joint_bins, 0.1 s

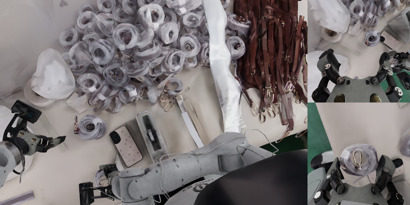R joints -49 -102 4 -83 -64 12 71, 200 265 54, 16 46 -87, 97 -22 6, 107. L joints 40 -1 -37 -106 8 -29 -43, 421 360 229, 41 -41 -82, -71 -71 0, 120. Camera 226 70 1002, 20 -7 -98, -34 -94 0

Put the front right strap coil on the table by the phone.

128 127 128 129 128 128 128 149 128 128 128 128 128 128 128 255
